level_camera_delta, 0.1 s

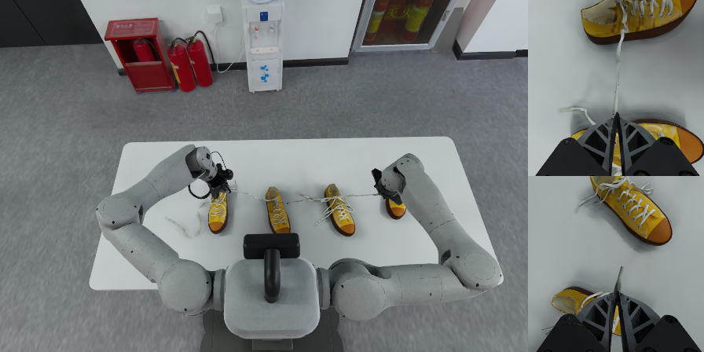R 417 1073 518, 7 98 20, 53 14 -84, 3. L -168 1139 565, 34 94 -1, -3 0 -100, 3. Camera 1268, -2 87 49, 100 2 0

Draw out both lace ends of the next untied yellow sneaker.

R505501500500500500497 L498501500500500500497
